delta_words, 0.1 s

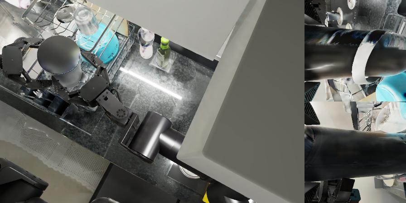R -260 624 282, -73 3 68, -68 -6 -73, 103. L -291 680 298, 83 52 17, -9 -18 98, 103. Camera 1012, 0 97 25, 100 0 0

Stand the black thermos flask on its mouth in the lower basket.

R left 7 down 20 away 5 tipnear 1 tipright 1 close 40 L down 23 away 2 tipnear 1 tipright 2 close 41
